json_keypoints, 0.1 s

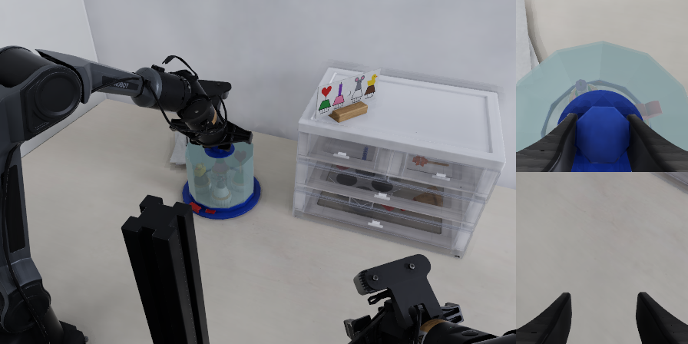R 153 -153 150, 52 49 -70, 68 -73 -1, 45. L 464 219 137, 58 8 -81, 12 -99 -1, 32. Camera -199 -140 657, 72 30 -62, 38 -93 0
{"right": {"points": [91.5, -211.2, 234.5, 131.2, -128.9, 150.3, 175.6, -176.2, 149.9]}, "left": {"points": [393.9, 209.7, 234.5, 466.7, 193.0, 137.1, 460.5, 244.6, 137.4]}}

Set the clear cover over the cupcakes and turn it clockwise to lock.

{"right": {"points": [91.5, -211.2, 234.6, 131.0, -128.9, 150.2, 175.5, -176.4, 149.8]}, "left": {"points": [392.8, 221.3, 234.4, 462.5, 202.7, 137.0, 463.8, 237.3, 137.5]}}
